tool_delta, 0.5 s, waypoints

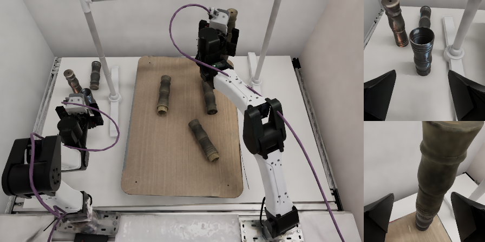R 160 697 757, 44 6 90, 90 -8 -44, 86. L -343 842 530, -12 15 98, 99 0 12, 78. Camera 961, 1 87 50, 100 -1 0

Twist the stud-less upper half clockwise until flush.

R513499496572507504499 L500500500500500500499
